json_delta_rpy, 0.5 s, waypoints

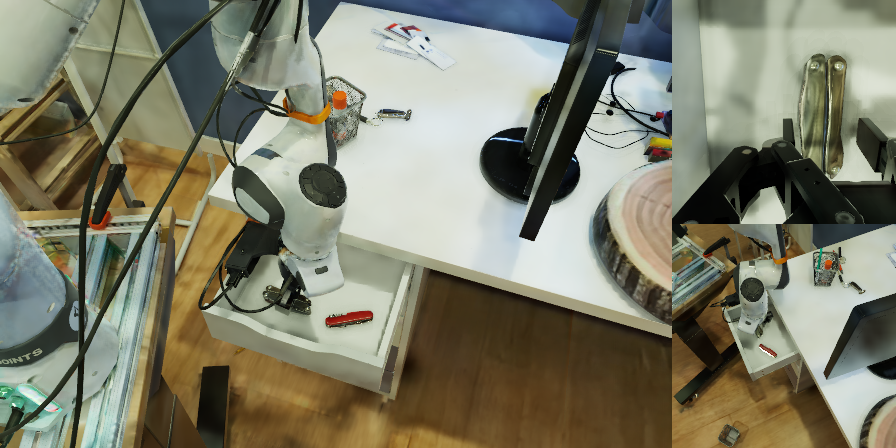R 284 201 -113, -19 8 -98, 39 92 0, 50. Camera 336 -319 749, 4 62 -78, 100 -6 0

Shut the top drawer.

{"arm": {"position": {"x": -4.4, "y": -86.2, "z": 116.7}, "rotation": {"roll": 8.4, "pitch": 9.3, "yaw": -32.9}}}
